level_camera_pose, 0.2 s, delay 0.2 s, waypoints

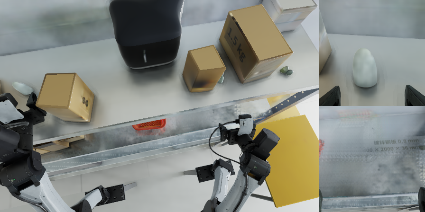R 322 762 207, -16 57 81, 98 3 17, 98. L -447 525 225, -36 18 91, 93 0 37, 66. Camera 983, 0 93 36, 100 0 0
R580690302484557581598503517098 L388631306464518591593500537066

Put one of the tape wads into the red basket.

L387632305462519590592500539067
